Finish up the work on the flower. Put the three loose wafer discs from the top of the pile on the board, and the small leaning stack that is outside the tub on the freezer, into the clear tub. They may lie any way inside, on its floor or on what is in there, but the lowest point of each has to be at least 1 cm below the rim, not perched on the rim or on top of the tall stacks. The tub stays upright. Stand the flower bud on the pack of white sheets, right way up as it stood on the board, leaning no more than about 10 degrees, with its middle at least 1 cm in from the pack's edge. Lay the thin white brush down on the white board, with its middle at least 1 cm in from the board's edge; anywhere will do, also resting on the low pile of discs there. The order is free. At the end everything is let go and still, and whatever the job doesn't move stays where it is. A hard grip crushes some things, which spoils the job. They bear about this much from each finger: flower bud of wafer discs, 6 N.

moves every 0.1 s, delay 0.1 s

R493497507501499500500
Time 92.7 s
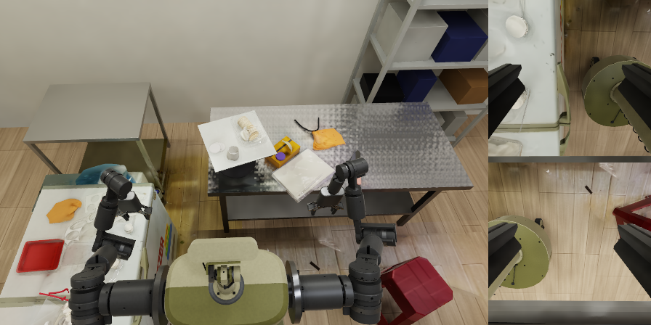C555 R591812395500600498600500505079e617773356 L383813389503600497600497505078e367777347

R485495512502497500500
R472489524504495501500
R463485534506493501500e484480521
R459484537507492501500e483477521
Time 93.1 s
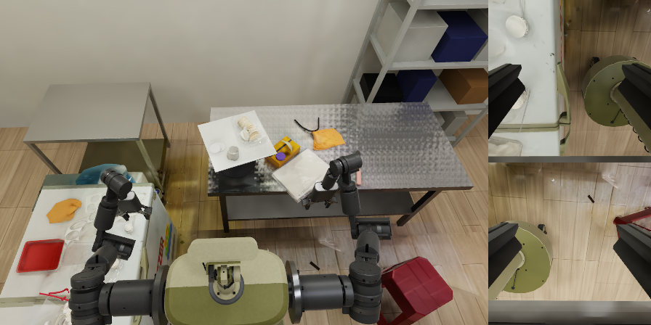C555 R582807404499600504599500511079e612770360 L383813389503600497600497505078e367777347

R458483537507492501500
R456484536507493501500
R455485536506493501500
R454486535507492501500
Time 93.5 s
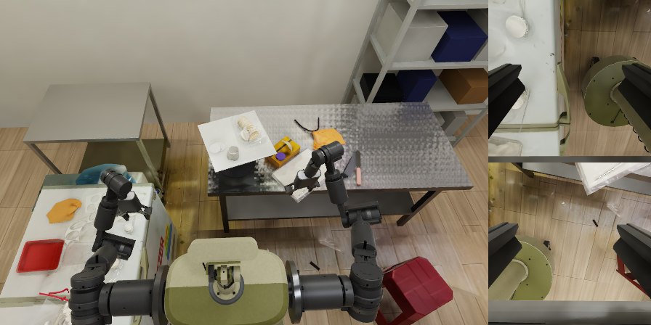C555 R563800419496599514597501522079e601761368 L383813389503600497600497505078e367777347

R454488533509493502500
R452489532513495504500
R451490533516497505500
R450492531517498506500
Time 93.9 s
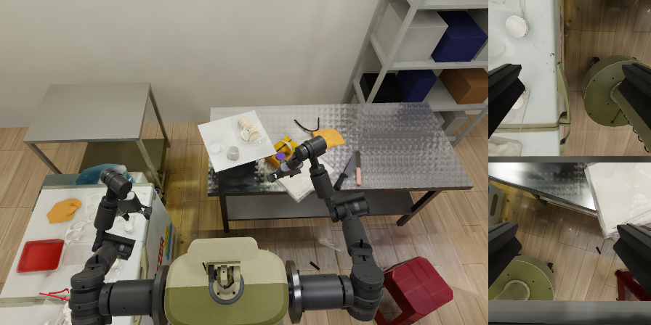C555 R542793434489594531595501531079e590758371 L383813389503600497600497505078e367777347

R449494529518498506500
R448495528518498506500
R447495527517497506500
R449497527517497506500
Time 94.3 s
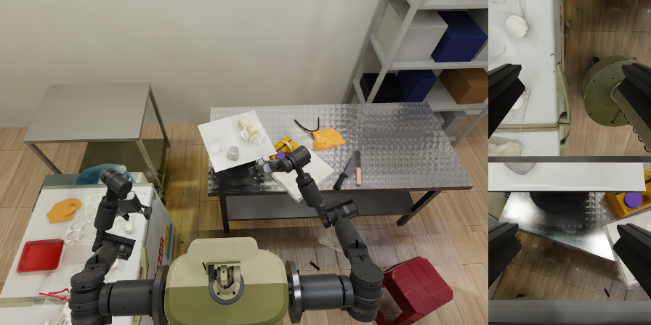C555 R519789447479581555594501534079e582763368 L383813389503600497600497505078e367777347

R450498529518498506500
R457501532518498505500
R464504533518497506500
R476505525514498505500
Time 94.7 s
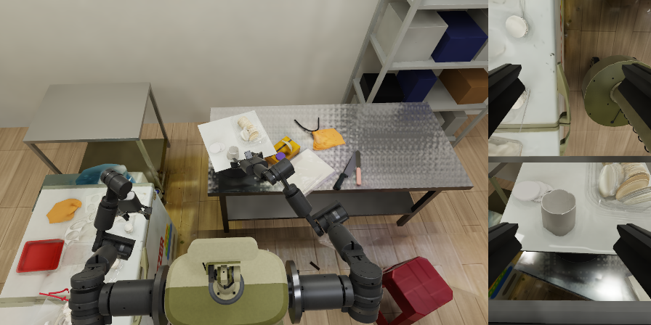C555 R498786460469559574592500538079e576770363 L383813389503600497600497505078e367777347

R489508517508499502500
R495506508503499501500
R499505501
R500505499
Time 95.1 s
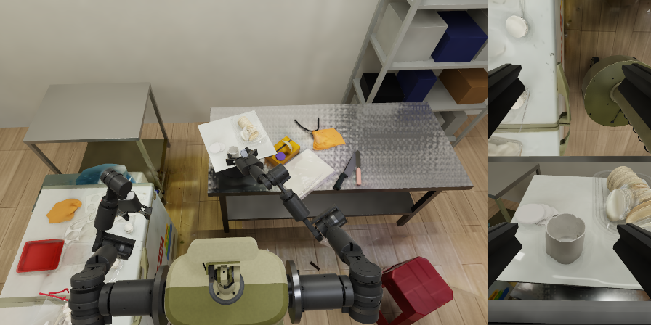C555 R494787467466549580592500539079e575774360 L383813389503600497600497505078e367777347

R500505499
R500505499
R500505498
R500503499
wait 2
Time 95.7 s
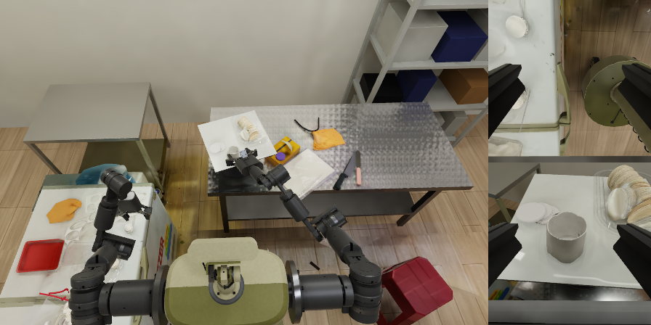C555 R493787466466549580592500540079e575774360 L383813389503600497600497505078e367777347

hold
R498503503
R497506506
R494511512500499500500
R492515516
R492513516
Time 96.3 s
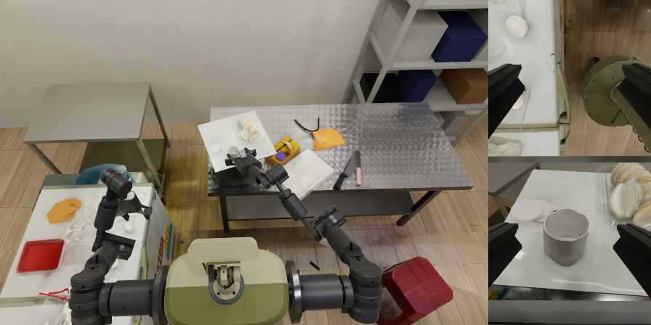C555 R492792470465550579592500540079e574773360 L383813389503600497600497505078e367777347

R492511516500499500500
R492510515
R493509515
R495506511
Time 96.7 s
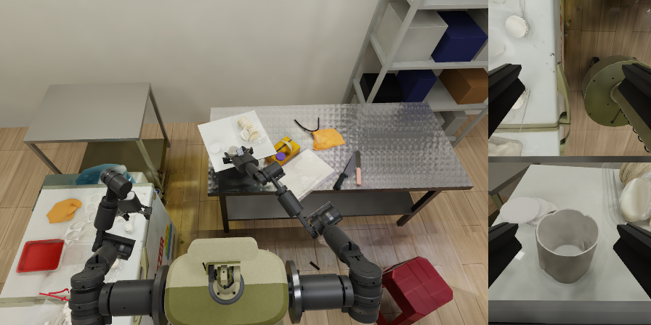C555 R488797477465550579591500541079e570770361 L383813389503600497600497505078e367777347

R496503507
R498501504500500500485
R499500501500500500485
R500500500500500500489
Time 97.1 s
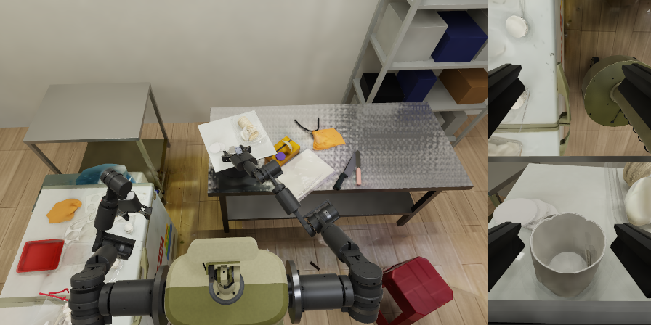C555 R487799480465550579591500541068e568768362 L383813389503600497600497505078e367777347

hold
hold
hold
hold
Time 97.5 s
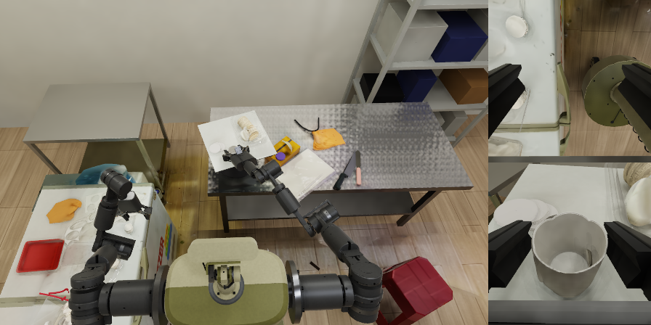C555 R487799480465550579591500541062e567768362 L383813389503600497600497505078e367777347

hold
R500500500500500500496
hold
hold
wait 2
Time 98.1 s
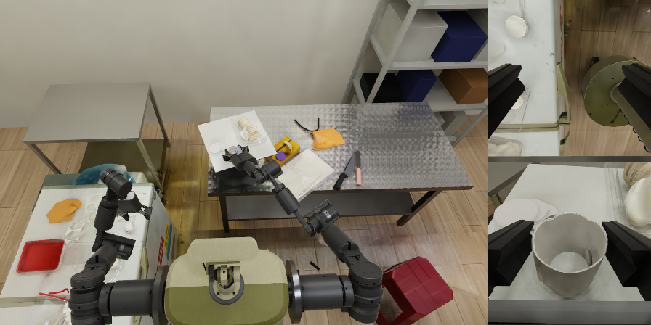C555 R487799480465550579591500541059e567768362 L383813389503600497600497505078e367777347

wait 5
R501495499
R501490498
R502484496
R503478494
R503482496
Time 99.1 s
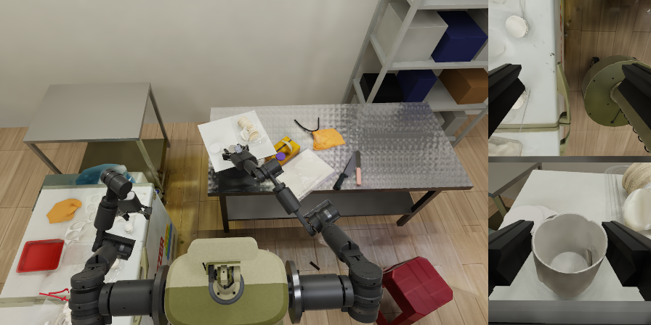C555 R487793478464550579591500542059e568767363 L383813389503600497600497505078e367777347

R503488497
R501494498
hold
hold
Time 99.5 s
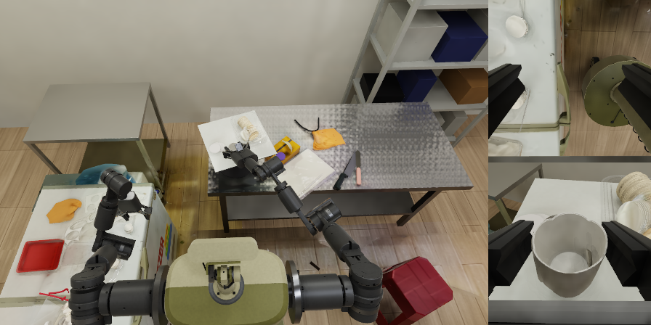C555 R488789477464550579591500542059e570767363 L383813389503600497600497505078e367777347

hold
R511499499
R521499498500502500500
R537500496500504500500
R551501494500505500500
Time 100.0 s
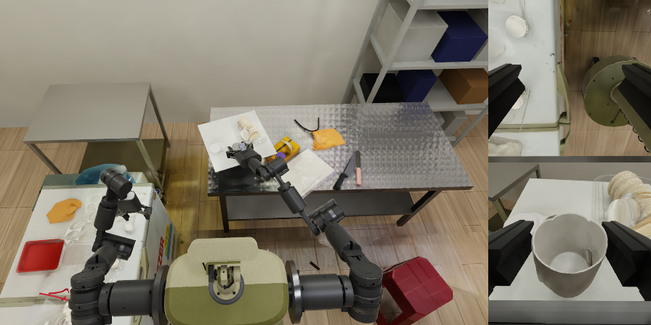C555 R494788476465550580592500540059e574769363 L383813389503600497600497505078e367777347

R557500494501505500500
R558502494500505500500
R557502495500505500500
R558504497500506499500
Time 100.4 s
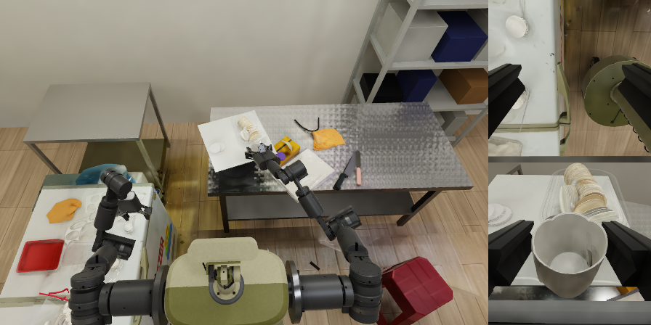C555 R518788475471549582594500533059e590775360 L383813389503600497600497505078e367777347

R558507498499506499500
R558508499500506500500
R558511501500506500500
R557514503500505500500
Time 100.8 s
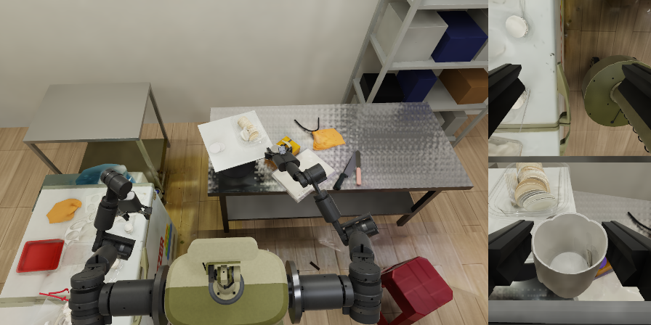C555 R546791475480550585597500523059e607777355 L383813389503600497600497505078e367777347

R556516505500505500500
R555518505500506500500
R552521507500506500500
R550526508499506499500
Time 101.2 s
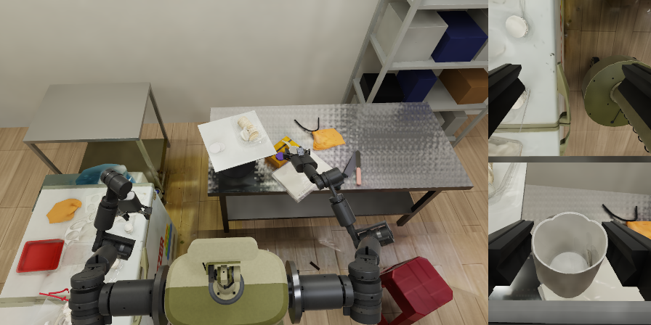C555 R566797478486549586599500516059e617779350 L383813389503600497600497505078e367777347

R544533510500506499500
R538538513500506500500
R528545514500505500500
R519549516500505500500
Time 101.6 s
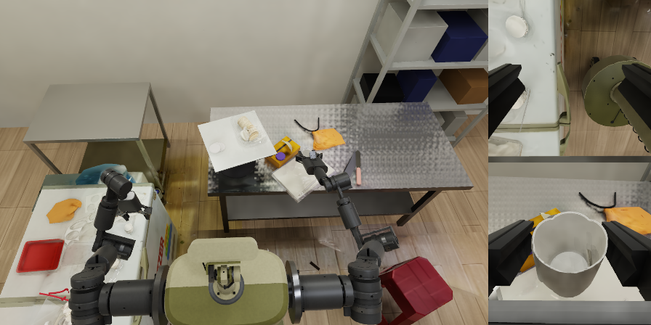C555 R585812484494549587600500507059e620781346 L383813389503600497600497505078e367777347

R512550514500505500500
R509549513500505500500
R504540510
R502534506
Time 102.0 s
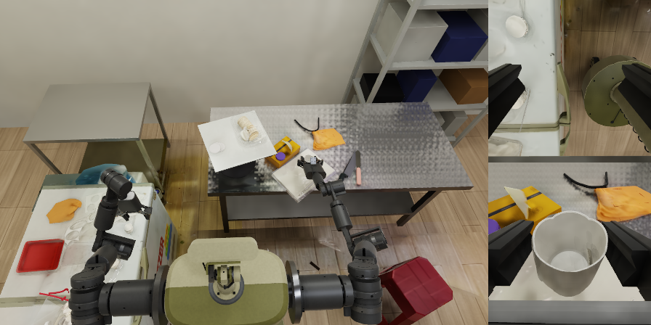C555 R591834490501550587600500500059e611784348 L383813389503600497600497505078e367777347

R500528504
R500525502
R499516501
R499510501
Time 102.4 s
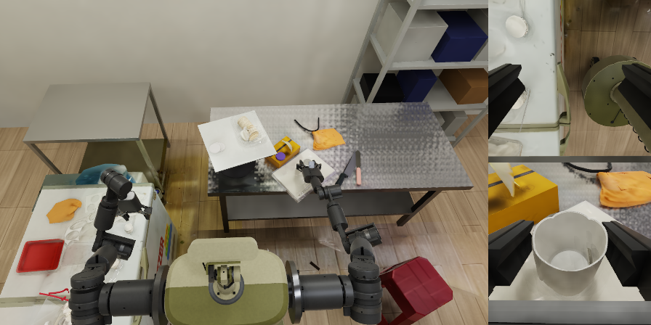C555 R591845492501550587600500499059e607783350 L383813389503600497600497505078e367777347

R500507500
R499503500
hold
hold
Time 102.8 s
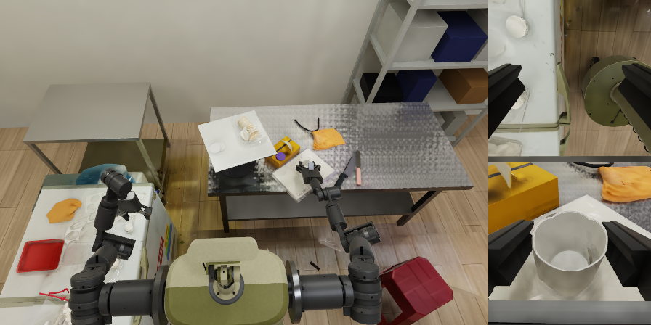C555 R591848492501549587600500499059e606782351 L383813389503600497600497505078e367777347

hold
hold
R500500500500500500519
R500501500500500500519
R500500500500500500514
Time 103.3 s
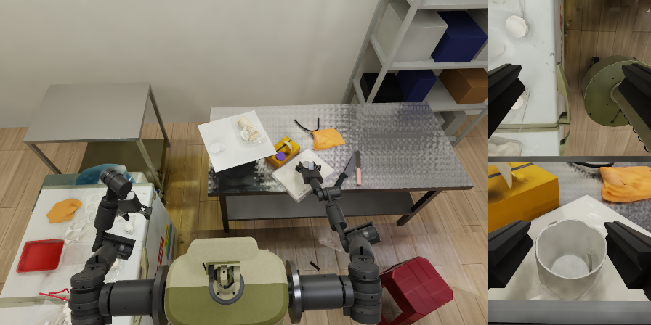C555 R591848492501549587600500499068e606782351 L383813389503600497600497505078e367777347

hold
hold
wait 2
R500498496
R499495491
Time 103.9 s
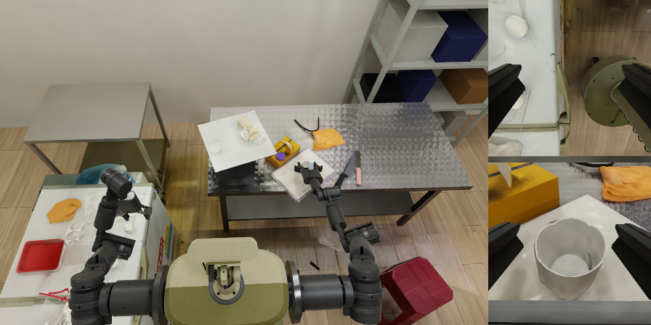C555 R590847492500549587600500500077e606784349 L383813389503600497600497505078e367777347

R499490483
R501488477
R501485474
R499479474
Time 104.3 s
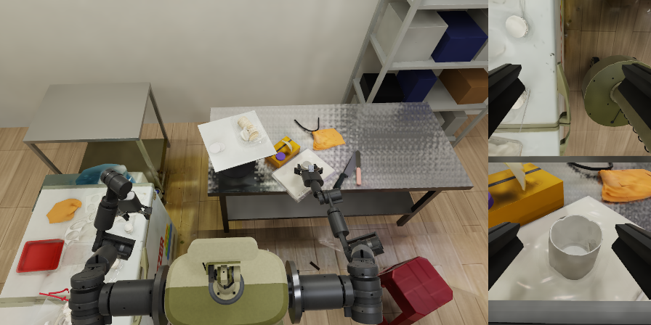C555 R589842484500549587600500500077e610788342 L383813389503600497600497505078e367777347

R499475473
R499471472
R500477479
R501487486
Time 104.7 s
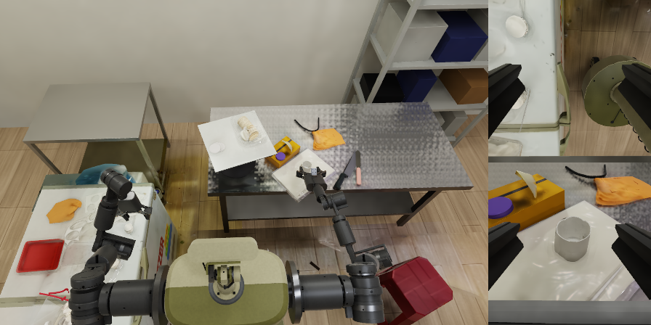C555 R589832473500549587600500500077e616792332 L383813389503600497600497505078e367777347

R500493494
hold
hold
hold
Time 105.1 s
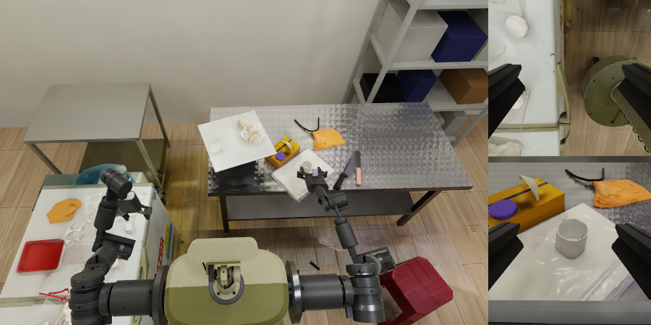C555 R590829471500549587600500500077e618792330 L383813389503600497600497505078e367777348

L506497508502501500500
L513494515503502499500
L523488528506503498500
L531484539509504498500e505481518
L535483543510505498500e505479518
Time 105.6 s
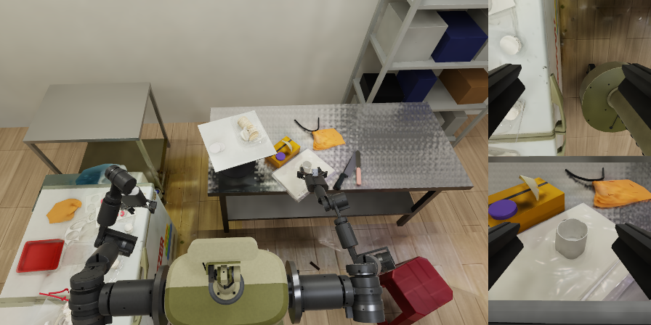C555 R590829471500549587600500500077e618792330 L391809398504600504600496501078e369774351

L535483543510506499500
L535483542510505499500
L537484543510505498500
L537486543510505498500
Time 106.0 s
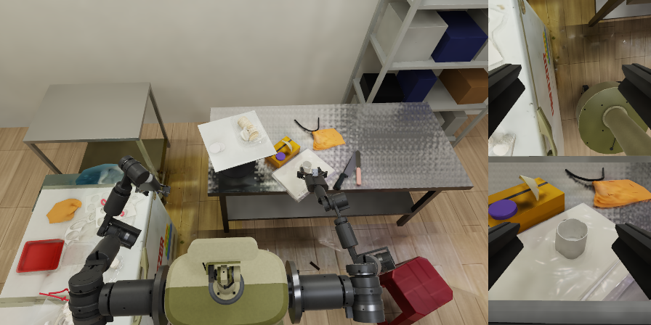C555 R590829471500549587600500500077e618792330 L407801420508598520599494491078e375765359

L538487543510505498500
L539489543510505498500
L540491543510505498500
L540493543510505498500
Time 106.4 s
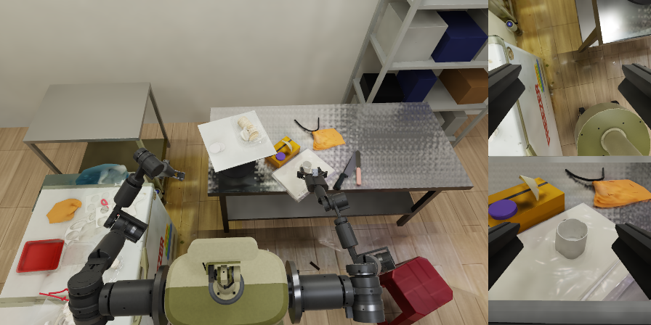C555 R590829471500549587600500500077e618792330 L421797437511594532598494484078e381760364

L540494542510505498500
L540496542509505498500
L542496542509506498500
L541498541510505498500
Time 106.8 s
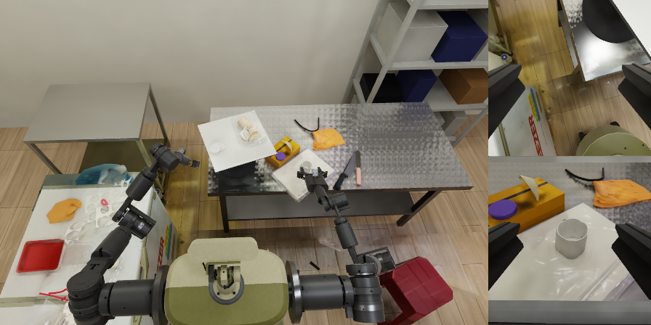C555 R590829471500549587600500500077e618792330 L438796456516588544597494475078e390754367

L541499541510505498500
L540501541510505498500
L539502541510505498500
L533505535510505498500
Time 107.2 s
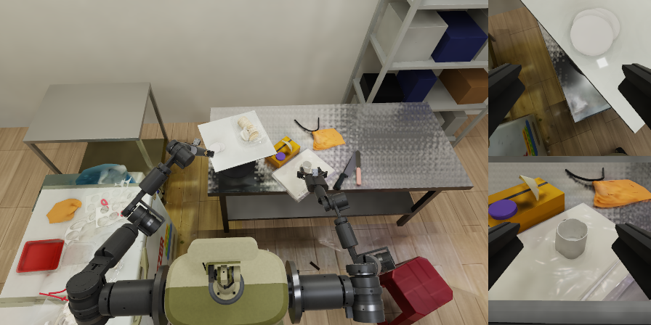C555 R590829471500549587600500500077e618792330 L455796475522580555594497467078e400749369

L525511530510505498500e511491501
L517510520507504498500e503495501
L509506512505503499500
L503503505
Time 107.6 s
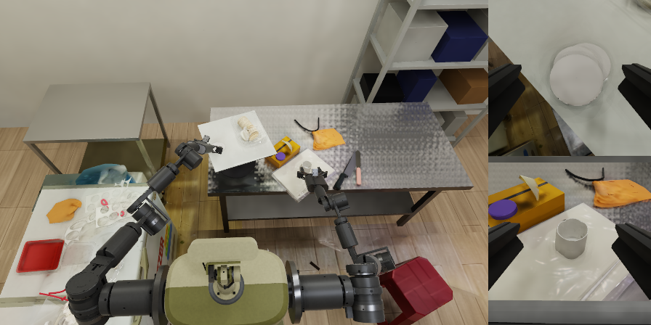C555 R590829471500549587600500500077e618792330 L463799486528573563592499461078e406745370

hold
hold
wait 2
L501504501500499500492
L503507502500500500492
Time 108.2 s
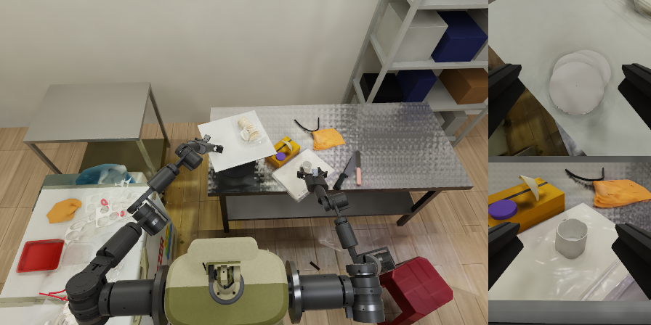C555 R590829471500549587600500500077e618792330 L464800487528571564592500460077e406745370

L504510502500500500493
L503512502
L502510501
L501506500
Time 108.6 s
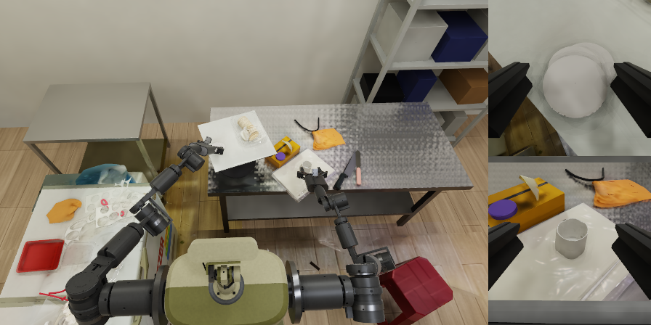C555 R590829471500549587600500500077e618792330 L465805488528572564592500461069e408745369

L501502500e496497502
Le496496502
hold
hold
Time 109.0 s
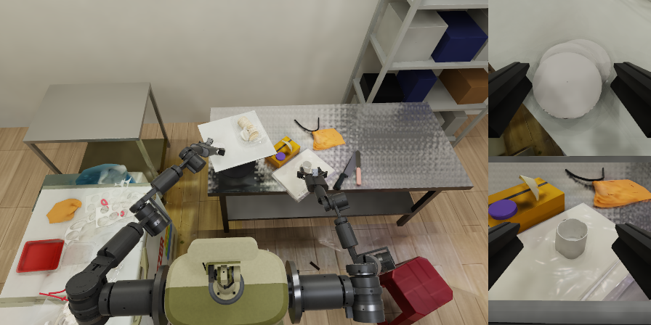C555 R590829471500549587600500500077e618792330 L467806487528572564592500460069e409744370

hold
hold
hold
L499501501
L498501502
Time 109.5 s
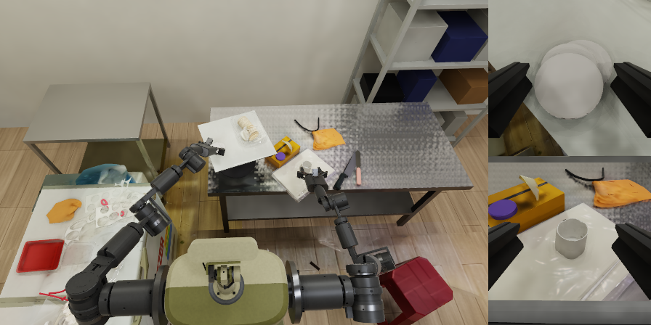C555 R590829471500549587600500500077e618792330 L466806487528572564592500460069e408744370

L499500501500500500483
L500499500500500500483
L500500500500500500488
hold
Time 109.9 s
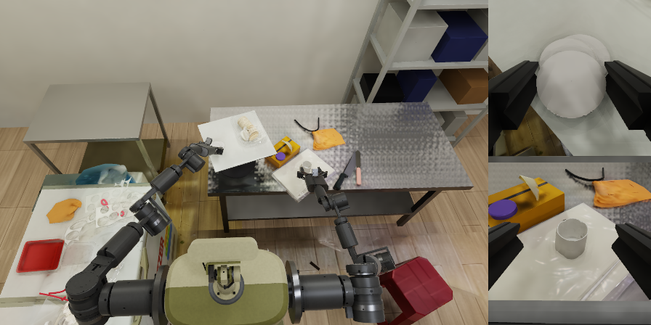C555 R590829471500549587600500500077e618792330 L465806488528572564592500460056e408743370

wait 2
L500498500500500500506
L500497500
L500496500
L500494500
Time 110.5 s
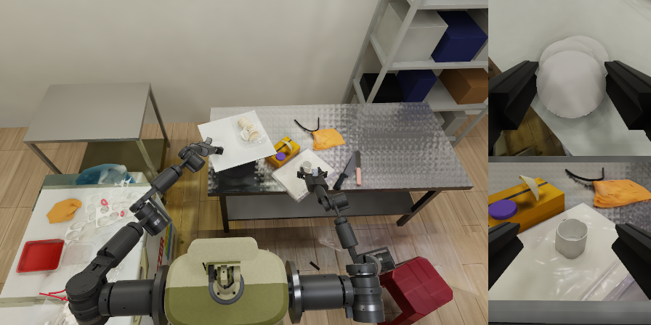C555 R590829471500549587600500500077e618792330 L466805488528572564592500460056e408743370

L500495500
L500497500
Le496496502
Le496496502
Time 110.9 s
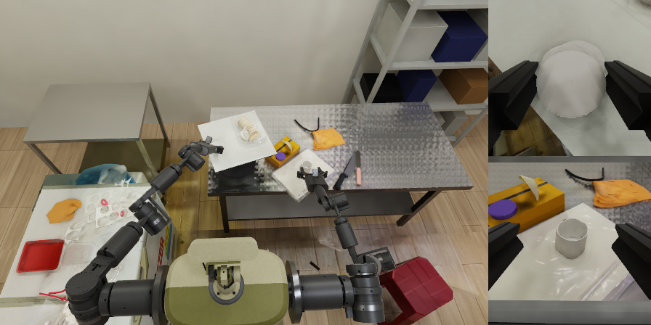C555 R590829471500549587600500500077e618792330 L466804488528572564592500460056e408742370

hold
hold
hold
L499500496
L498500493
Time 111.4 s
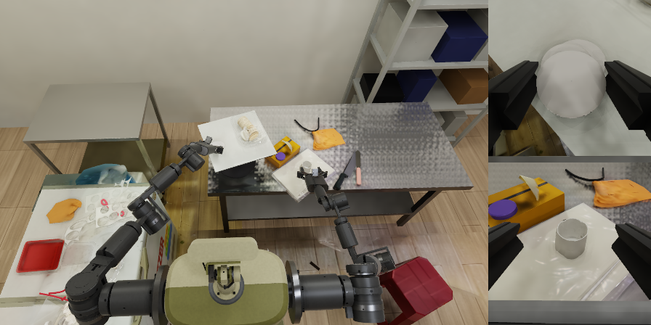C555 R590829471500549587600500500077e618792330 L466803488528571564592500460056e406742370

L496500488
L495501483
L495501482
L493503483
